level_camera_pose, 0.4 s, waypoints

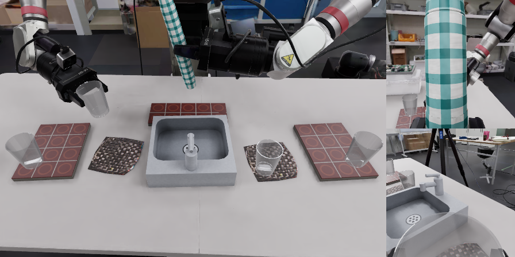R -279 428 573, 78 16 -60, -61 5 -79, 66. L -28 278 564, -98 -8 16, 17 -4 99, 32. Camera 600, 0 69 72, 100 0 0
R430607393578516440439505421066 L493569391402492516517496599032

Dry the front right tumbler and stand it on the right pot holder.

R430607393578516440439505421025 L500564388403485520521497598000
